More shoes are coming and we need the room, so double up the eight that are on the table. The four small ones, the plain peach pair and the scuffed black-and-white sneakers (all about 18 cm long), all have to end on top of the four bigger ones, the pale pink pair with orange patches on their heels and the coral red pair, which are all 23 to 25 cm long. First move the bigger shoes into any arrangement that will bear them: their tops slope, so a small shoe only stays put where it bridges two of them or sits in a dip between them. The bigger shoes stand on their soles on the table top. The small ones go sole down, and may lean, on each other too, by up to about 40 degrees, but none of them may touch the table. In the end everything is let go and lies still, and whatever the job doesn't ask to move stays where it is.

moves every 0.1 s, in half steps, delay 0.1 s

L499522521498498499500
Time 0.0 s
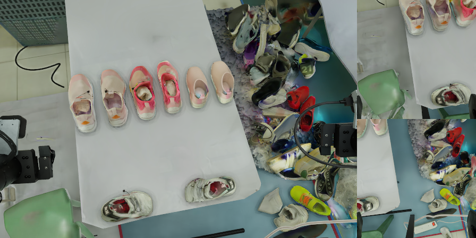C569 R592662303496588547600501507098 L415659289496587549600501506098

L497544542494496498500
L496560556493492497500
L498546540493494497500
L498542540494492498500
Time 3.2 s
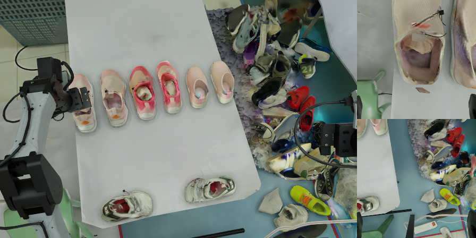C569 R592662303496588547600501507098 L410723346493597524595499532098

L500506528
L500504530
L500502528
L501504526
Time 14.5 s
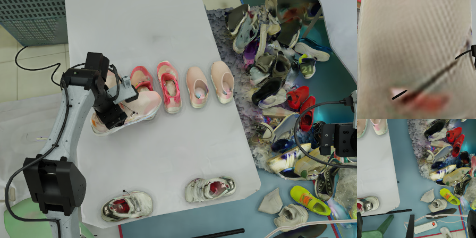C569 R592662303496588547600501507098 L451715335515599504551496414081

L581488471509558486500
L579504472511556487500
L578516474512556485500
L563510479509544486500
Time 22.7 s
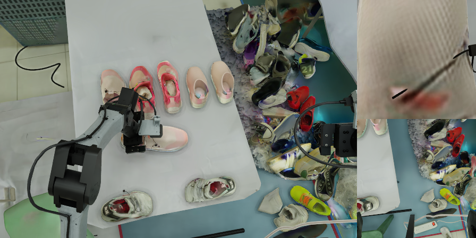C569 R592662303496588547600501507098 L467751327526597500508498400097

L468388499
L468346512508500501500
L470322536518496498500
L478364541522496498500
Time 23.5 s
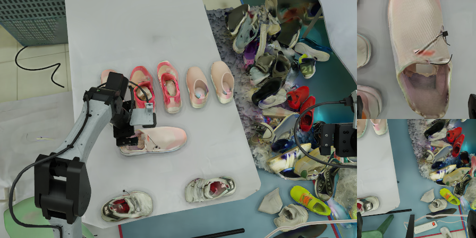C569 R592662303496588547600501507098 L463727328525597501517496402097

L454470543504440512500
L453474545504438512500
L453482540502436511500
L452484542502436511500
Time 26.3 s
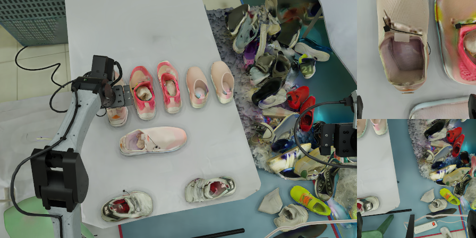C569 R592662303496588547600501507098 L443726353499595530598496517097

L468490516507490509500
L469492514505490510500
L469492510503490510500
L469492510503490510500
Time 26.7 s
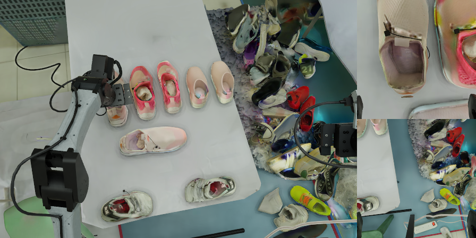C569 R592662303496588547600501507098 L443725354498595531598496518097

L469492510503490510500
L469492510503490510500
L469492510503492510500
L469492510503492510500
L469492510503492510500
L469492510503490510500
L469492510503492510500
L473494509504492508500
L480494508502494507500
L482494508502494507500
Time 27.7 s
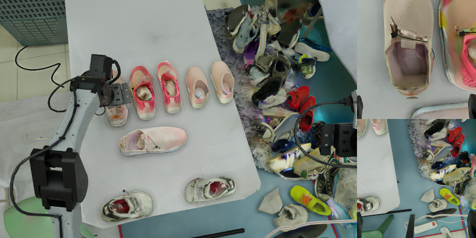C569 R592662303496588547600501507098 L441725354497595531598497519097

L482494508502494507500
L483496506502494507500
L483496504502494507500
L483496504502494505500
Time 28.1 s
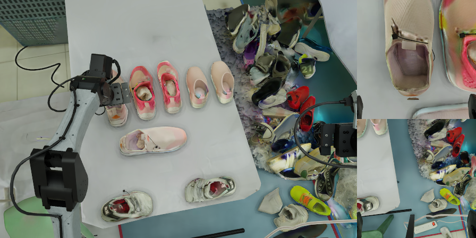C569 R592662303496588547600501507098 L441725354496595532598498519097

L483496504500496504500
L483496504500496504500
L483496504500496504500
L483496504502494505500
L481524516502494505500
L479550528500492504500
L477576532498492506500
L475582531498492506500
L478550526502494505500
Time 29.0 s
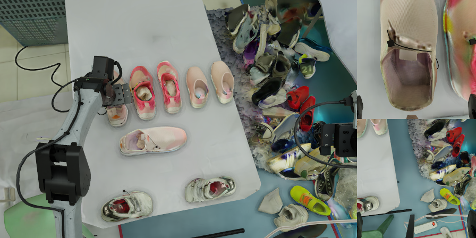C569 R592662303496588547600501507098 L440737357496595530598498520097

L479532528507494505500
L480522531507496505500
L479530526504496506500
L479534522502496505500
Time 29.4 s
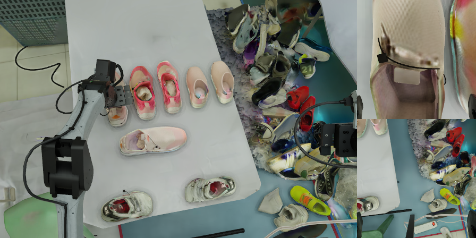C569 R592662303496588547600501507098 L439743360496595531598498521097

L481520516502496505500
L481510516504496506500
L482504519507496505500
L482508519505496504500
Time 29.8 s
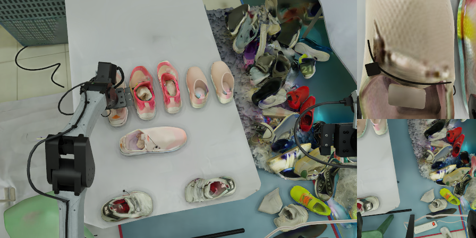C569 R592662303496588547600501507098 L439747361495595531598498521097

L482514515502496505500
L482518515502496505500
L482516515502496505500
L484508515504496506500
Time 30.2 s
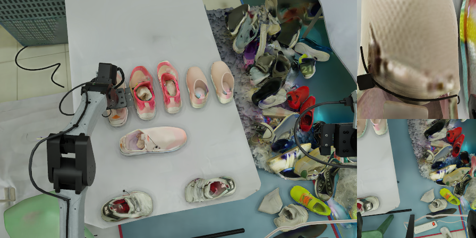C569 R592662303496588547600501507098 L439750361495595530598498521097

L482500515504496506500
L482496513504496506500
L482496513504496506494
L482496513504496506494
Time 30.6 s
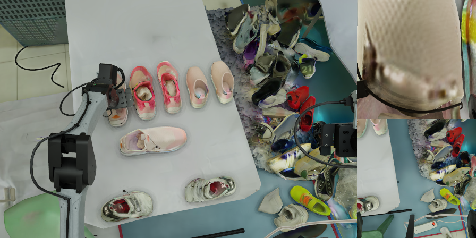C569 R592662303496588547600501507098 L439751362495595530598498521095

L482496513504496506488
L482496513504496506488
L482496513504496506488
L488496510503498503488
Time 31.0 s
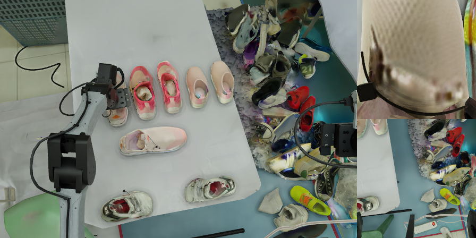C569 R592662303496588547600501507098 L438751362494595531597499522078

L493496506503500503488
L493496506501500503488
L494496504501500503488
L493496506501500503494
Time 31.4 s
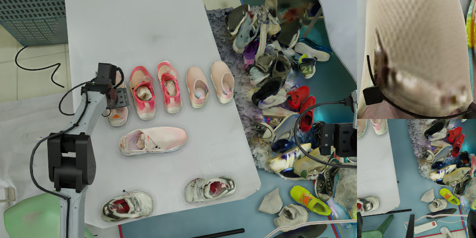C569 R592662303496588547600501507098 L437751363494595531597499522074

L494496504501500503494
L494496504501500503494
L495496502501500503504
L495496502
L494496504
L495496502
L495496502
L495496502
L495496502
L495496502
L495496502
L495496502
L495496502
L495496502
L495496502
L497496503
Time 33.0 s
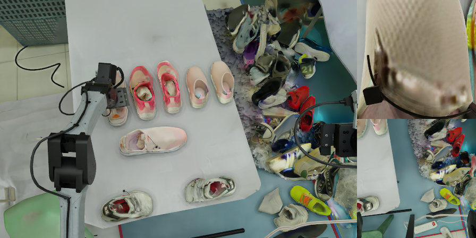C569 R592662303496588547600501507098 L437751363493595531597500522074

L497498501
hold
hold
hold
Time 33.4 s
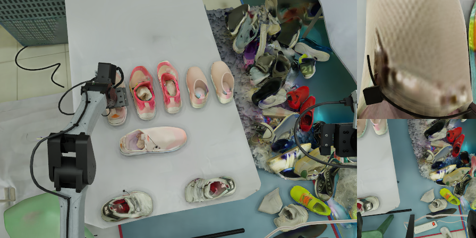C569 R592662303496588547600501507098 L436750363492595531597501522074

L502452501505500498500
L502404501510500497500
L504360501514500497500
L505314508520500497500
L508332518523502496500
L512328513525508496500
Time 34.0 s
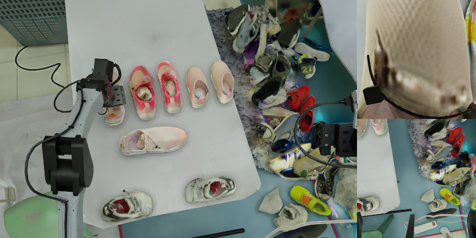C569 R592662303496588547600501507098 L436737362492594533597501523074

L517332494518514498500
L528338464511528500500
L542334456511540500500
L542368467511534498500
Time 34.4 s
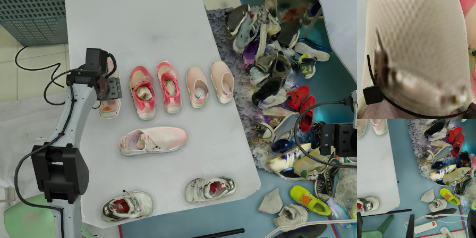C569 R592662303496588547600501507098 L436719359492594535599503514074

L547402455505540498500
L558432441499546497500
L567450418492554499500
L573452414492558499500
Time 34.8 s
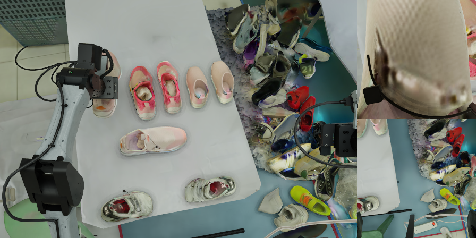C569 R592662303496588547600501507098 L438710354495593536600505500074

L571456413494560498500
L569462413493562495500
L566468409493562495500
L566472409494562493500
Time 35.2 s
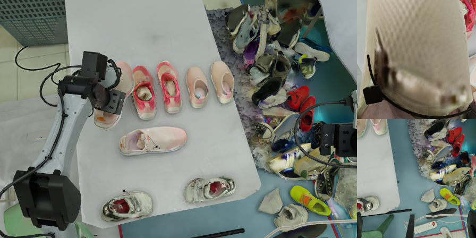C569 R592662303496588547600501507098 L446707341503596530595507469074

L568474408495562492500
L568474408495562492500
L569474406495562490500
L568476404495562490500
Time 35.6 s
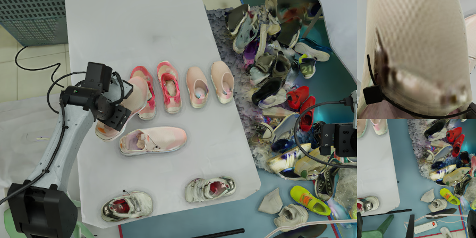C569 R592662303496588547600501507098 L452707330509597524583506444074

L568478404496562488500
L566482403497562486500
L566488403497562484500
L565494400497562484500
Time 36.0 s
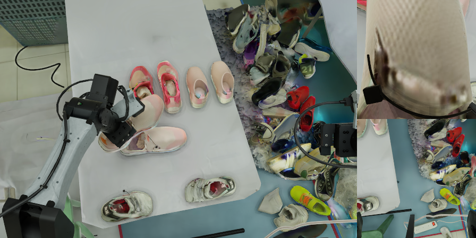C569 R592662303496588547600501507098 L458706318516597517564503423074

L566506403498560482500
L565516405499560480500
L563534412499554480500
L556546418499550480500
